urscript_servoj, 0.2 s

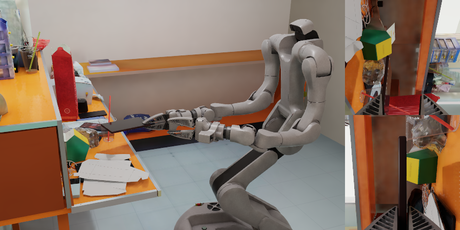R joints -80 12 -8 -83 79 -8 0, 483 2 122, 96 29 0, -1 0 -100, 11. L joints 90 0 -23 -105 -103 48 15, 387 180 176, 89 -45 0, 0 0 100, 47. Base. Camera 634 1740 806, -15 -93 -34, -99 16 0
servoj([-1.3987, 0.2140, -0.1378, -1.4554, 1.3713, -0.1352, 0.0077]) # right
rq_move(232) # right
servoj([1.5635, -0.0032, -0.3953, -1.8342, -1.8017, 0.8336, 0.2602]) # left
rq_move(155) # left
set_base([0.000, 0.000, 0.0000])

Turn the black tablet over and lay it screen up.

servoj([-1.3821, 0.2301, -0.1377, -1.3633, 1.3566, -0.0817, 0.0844]) # right
rq_move(255) # right
rq_move(153) # left
set_base([0.000, 0.000, 0.0006])
